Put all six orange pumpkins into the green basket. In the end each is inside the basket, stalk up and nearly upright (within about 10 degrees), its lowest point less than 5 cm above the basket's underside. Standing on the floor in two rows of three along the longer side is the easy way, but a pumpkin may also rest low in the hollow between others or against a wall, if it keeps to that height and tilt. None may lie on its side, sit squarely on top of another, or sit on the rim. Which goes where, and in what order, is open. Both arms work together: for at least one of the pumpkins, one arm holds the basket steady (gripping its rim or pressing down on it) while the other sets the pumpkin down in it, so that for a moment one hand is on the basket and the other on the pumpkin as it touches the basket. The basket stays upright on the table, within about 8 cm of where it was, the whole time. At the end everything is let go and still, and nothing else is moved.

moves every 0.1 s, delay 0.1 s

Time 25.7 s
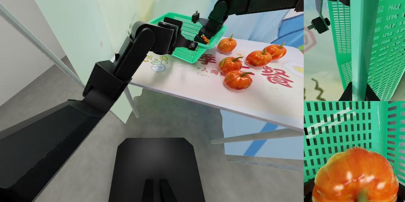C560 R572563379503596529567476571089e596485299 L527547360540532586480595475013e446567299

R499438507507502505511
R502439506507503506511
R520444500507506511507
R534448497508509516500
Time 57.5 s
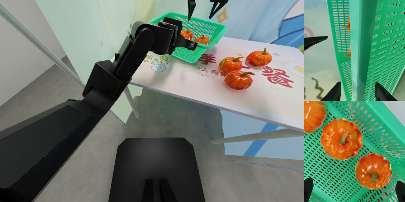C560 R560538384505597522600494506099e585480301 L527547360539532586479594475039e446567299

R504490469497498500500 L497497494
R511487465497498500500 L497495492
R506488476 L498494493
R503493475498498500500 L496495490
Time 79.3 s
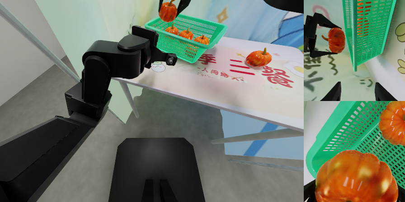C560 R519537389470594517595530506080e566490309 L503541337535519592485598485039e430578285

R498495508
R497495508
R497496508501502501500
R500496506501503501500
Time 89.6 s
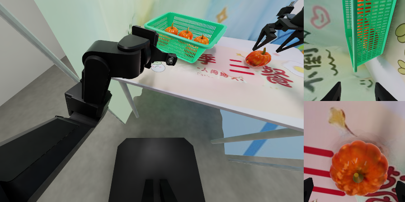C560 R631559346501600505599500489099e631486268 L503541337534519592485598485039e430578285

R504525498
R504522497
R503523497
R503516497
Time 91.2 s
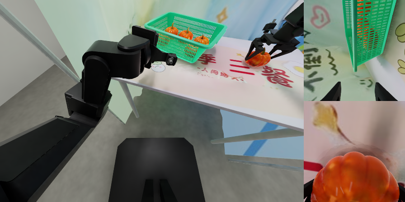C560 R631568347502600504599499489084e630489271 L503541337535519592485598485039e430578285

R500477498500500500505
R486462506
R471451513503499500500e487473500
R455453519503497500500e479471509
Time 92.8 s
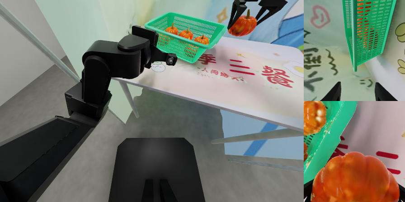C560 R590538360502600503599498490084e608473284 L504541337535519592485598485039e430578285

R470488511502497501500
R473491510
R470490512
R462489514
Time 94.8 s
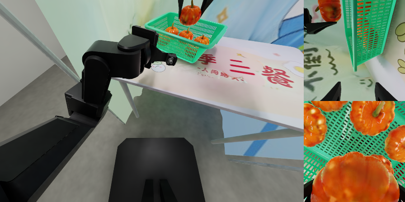C560 R543537377502600505600498494084e572479304 L503541337535519592485598485039e430578285

R490497503
R489496502
R490495502
R493495501
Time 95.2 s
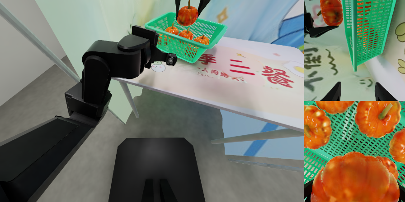C560 R540537378503600505600498493084e570480304 L503541337535519592485598485039e430578285

R496495500
R497495500
R497495500
R497495500
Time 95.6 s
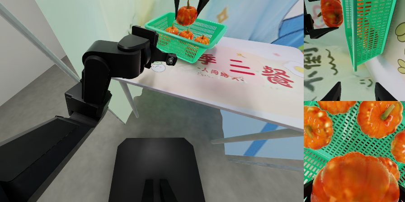C560 R540537378502600505600498493084e569480305 L503541337535519592485598485039e430578285

R498496500
R499497500
R499497500
R500498500
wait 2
R500514500
R500529499499500500500
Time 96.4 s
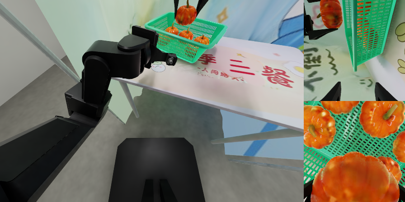C560 R539537379501600507600500494084e569481305 L503541337535519592485598485039e430578285

R500540496497499499500
R502546495496498499500
R503536495497498499500
R505533496
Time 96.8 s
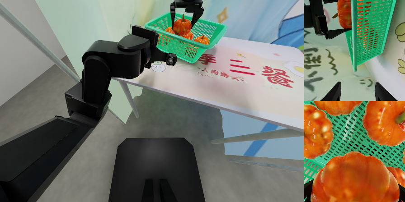C560 R538551378501600504600499495084e570487308 L503541337535519592485598485039e430578285

R504534497
R503533495
R503529495
R503521497
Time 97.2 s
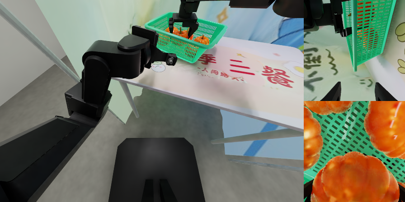C560 R539562379501600504600499495084e570493309 L503541337535519592485598485039e430578285

R504520497
R504514497499500500514
R504508496498500500508
R503503497
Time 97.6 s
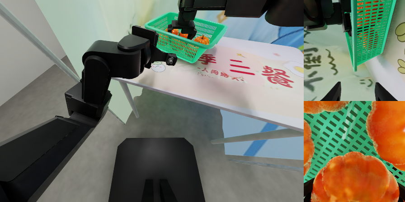C560 R539566378501600504600499495094e571495310 L503541337535519592485598485039e430578285

R503502499
R503502499
R503502498
R503502499
R501489499
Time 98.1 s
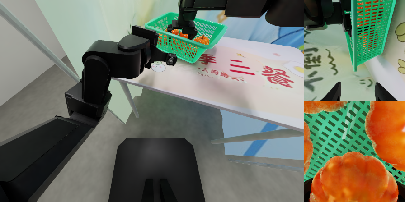C560 R540566378501600504600499495092e571494310 L503541337535519592485598485039e430578285

R498475499
R498460501502499500500
R498446504504499500500
R502447496503499500508
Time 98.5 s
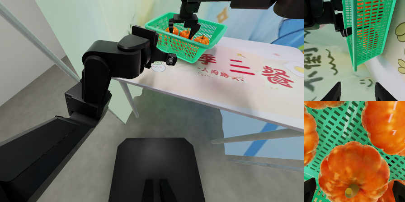C560 R539555377501600503600499495092e572489308 L503541337535519592485598485039e430578285

R506453490502498500508
R512466479501496500505
R515477473501496500500
R515484468499495500500
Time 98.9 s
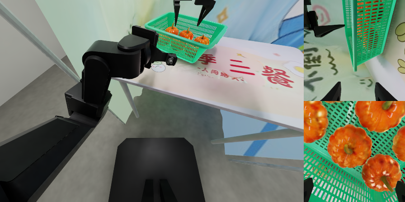C560 R544540371500600504600500497099e579479302 L503541337535519592485598485039e430578285

R506489478499496500500
R506489477500496500500
R510489472500496500500
R517486467500495500500
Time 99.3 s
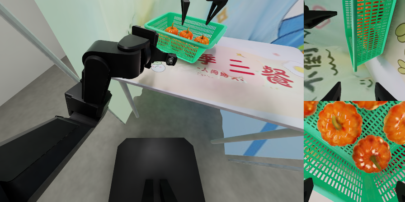C560 R549537361500600503600500502099e589475297 L503541337534519592485598485039e430578285

R510489478500497500500
R508493476500497499500
R511494471500495499500
R517491465499495500500
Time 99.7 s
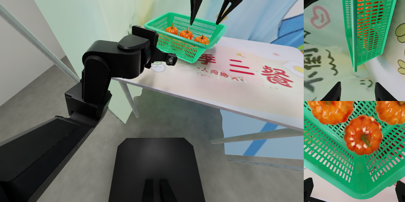C560 R554534351500600502600500507099e598472290 L503541337534519592485598485039e430578285

R513493477
R511497477500497499500
R513498471499496499500
R519496465499496499500
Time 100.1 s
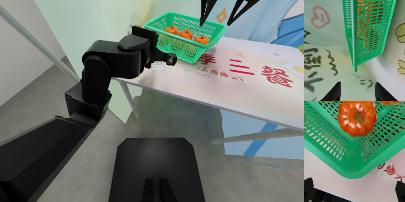C560 R559532342499600502599501511099e607470283 L503541337534519592485598485039e430578285

R514498477
R512501476500497499500
R514502471499496499500
R518500468499497499500
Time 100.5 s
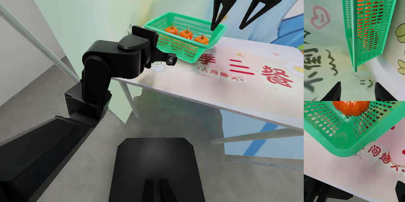C560 R565531331498600501599502514099e615469275 L503541337534519592485598485039e430578285

R514500477500498499500e513494479
R510502481500497498500e508494483
R509502483
R508503484500498499500
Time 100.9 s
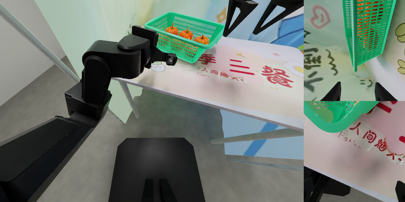C560 R570532323499600500599501516099e621469268 L503541337535519592485598485039e430578285

R507502487
R506500490
R505500492500498499500
R506501492
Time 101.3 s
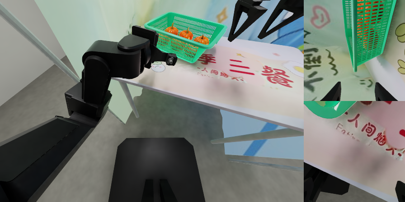C560 R571532320499600500598501518099e623469264 L503541337535519592485598485039e430578285

R506501492e501494490
R505501492e501493490
R504499494
R502501497
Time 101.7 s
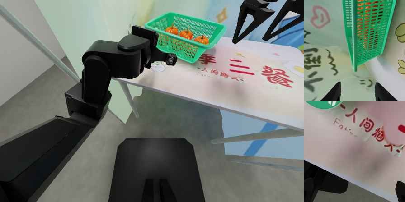C560 R573532317499600500598501518099e624468262 L503541337535519592485598485039e430578285

R502501498
R501500498
R501500498
R502500499
hold
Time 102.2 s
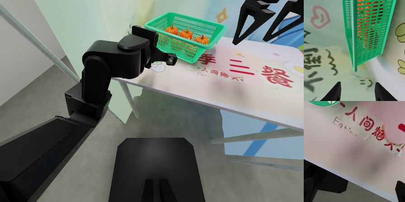C560 R573532317500600500598500518099e624468261 L503541337535519592485598485039e430578285

hold
hold
hold
hold
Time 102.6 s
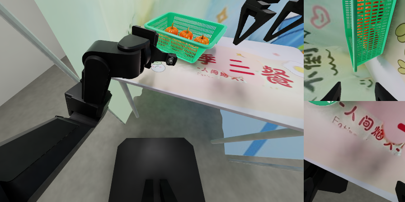C560 R574532317500600500598500518099e624468261 L503541337535519592485598485039e430579285

hold
hold
hold
hold
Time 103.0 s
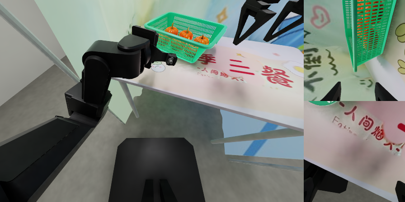C560 R574532317500600500598500518099e624468261 L503541337535519592485598485039e430579285

hold
hold
hold
hold
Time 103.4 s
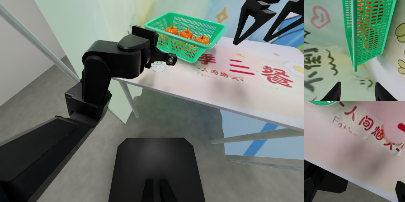C560 R574532317500600500598500518099e624468261 L503541337535519592485598485039e430579285

done
